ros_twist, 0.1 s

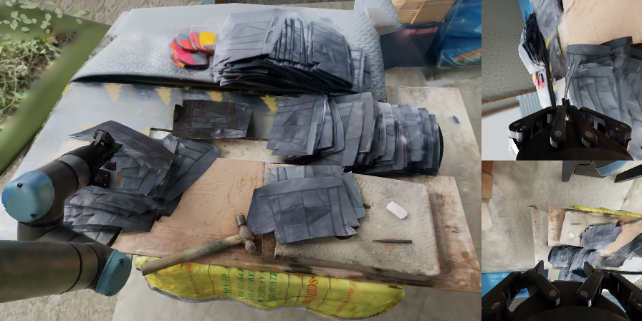R 371 -442 412, 47 0 -88, 1 100 1, 88. L 581 333 171, 83 -14 -54, -50 26 -83, 3. Camera -1 6 854, 62 2 -78, 1 -100 -2

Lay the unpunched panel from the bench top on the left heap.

right_twist: {linear: {x: 0.000, y: 0.000, z: 0.000}, angular: {x: 0.00, y: 0.00, z: 0.00}}
right_gripper: {position: 0.088}
left_twist: {linear: {x: 0.005, y: 0.001, z: 0.001}, angular: {x: 0.00, y: 0.00, z: 0.00}}
left_gripper: {position: 0.000}
